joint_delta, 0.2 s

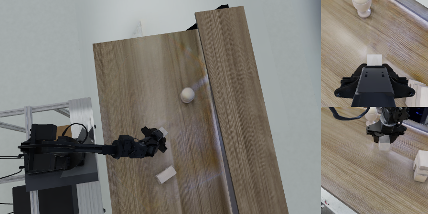R joints -8 -2 37 32 40 -67, 301 8 75, 34 25 -91, 59 -81 0, 31. Camera 293 -71 1045, 3 18 -98, 99 -15 0

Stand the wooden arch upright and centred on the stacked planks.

R363505445488565463489
